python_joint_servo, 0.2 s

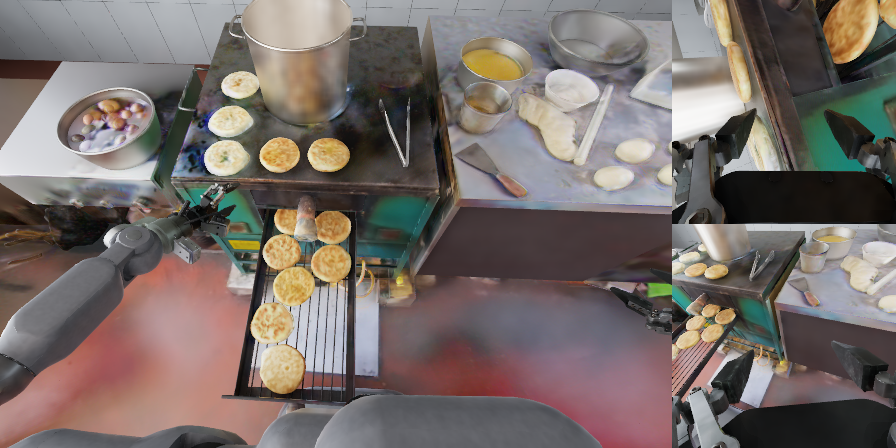R joints 8 -54 -33 120 86 -28 -49, 303 -443 418, 73 32 -60, 40 -92 0, 88. L joints 127 7 -76 -100 14 -15 2, 582 356 215, 78 -42 -46, -35 31 -88, 76. Camera 107 63 948, 48 2 -88, 4 -100 0
right.servo_j([0.133, -0.951, -0.578, 2.092, 1.495, -0.483, -0.858])
right.gripper.move(0.088)
left.servo_j([2.219, 0.119, -1.319, -1.741, 0.247, -0.267, 0.043])
left.gripper.move(0.076)

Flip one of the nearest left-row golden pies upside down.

left.servo_j([2.429, -0.032, -1.294, -1.722, 0.457, -0.238, -0.172])
